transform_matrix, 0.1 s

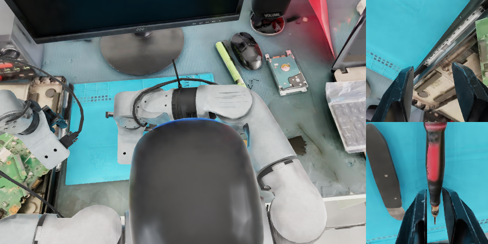R 263 115 22, 17 12 -98, 8 99 13, 13. L 245 268 88, 21 -9 -97, -51 84 -19, 36. Camera -27 22 682, 42 -4 -91, -8 -100 0
right matrix: -0.982 0.076 0.173 0.263 0.097 0.989 0.116 0.115 -0.162 0.130 -0.978 0.022; gripper: 0.013
left matrix: -0.835 -0.509 0.210 0.245 -0.535 0.840 -0.092 0.268 -0.130 -0.189 -0.973 0.088; gripper: 0.036

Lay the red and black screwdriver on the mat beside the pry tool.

right matrix: -0.980 0.067 0.188 0.265 0.090 0.989 0.115 0.115 -0.178 0.130 -0.975 0.021; gripper: 0.000
left matrix: -0.835 -0.508 0.211 0.245 -0.535 0.840 -0.093 0.268 -0.130 -0.190 -0.973 0.088; gripper: 0.037
